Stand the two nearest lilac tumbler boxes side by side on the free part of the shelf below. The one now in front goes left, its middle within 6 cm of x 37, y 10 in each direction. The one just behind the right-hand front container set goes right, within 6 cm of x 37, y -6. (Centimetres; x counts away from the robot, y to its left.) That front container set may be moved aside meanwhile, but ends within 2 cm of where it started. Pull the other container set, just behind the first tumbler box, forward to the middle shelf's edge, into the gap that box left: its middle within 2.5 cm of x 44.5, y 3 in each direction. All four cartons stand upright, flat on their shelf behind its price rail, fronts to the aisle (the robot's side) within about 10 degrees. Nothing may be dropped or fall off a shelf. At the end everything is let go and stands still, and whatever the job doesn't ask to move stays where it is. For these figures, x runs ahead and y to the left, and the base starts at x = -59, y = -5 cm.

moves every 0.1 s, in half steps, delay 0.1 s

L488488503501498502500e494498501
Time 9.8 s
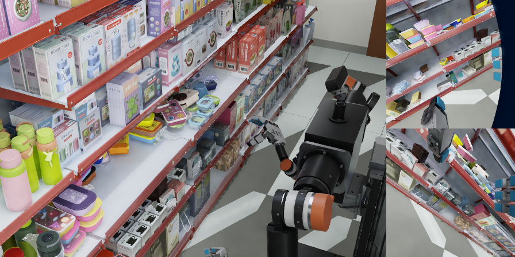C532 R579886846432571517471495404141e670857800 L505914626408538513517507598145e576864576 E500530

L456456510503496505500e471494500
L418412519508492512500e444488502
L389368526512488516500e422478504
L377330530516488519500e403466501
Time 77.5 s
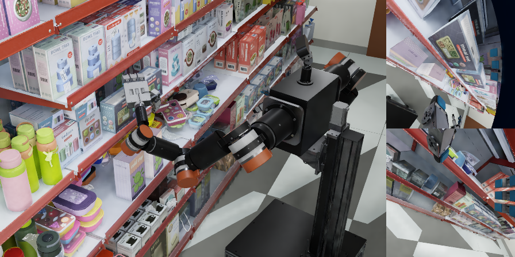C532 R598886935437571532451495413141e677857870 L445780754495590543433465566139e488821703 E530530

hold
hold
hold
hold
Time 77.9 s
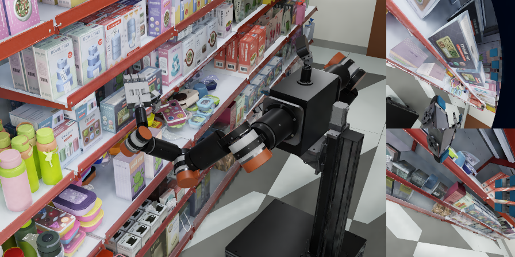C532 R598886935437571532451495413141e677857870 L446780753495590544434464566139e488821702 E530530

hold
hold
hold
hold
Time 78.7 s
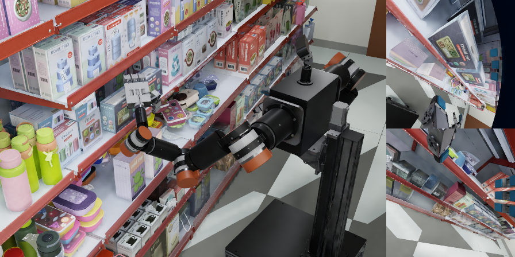C532 R598886935437571532451495413141e677857870 L446780753495590544435464566139e488821702 E530530

hold
hold
hold
hold
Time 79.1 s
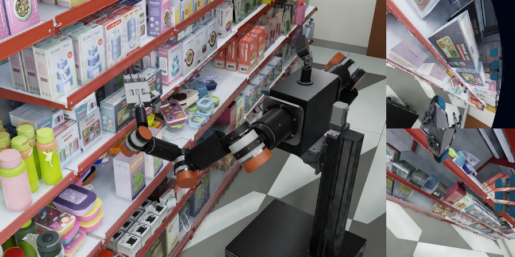C532 R598886935437571532451495413141e677857870 L446780753495590544435464566139e488821702 E530530

done
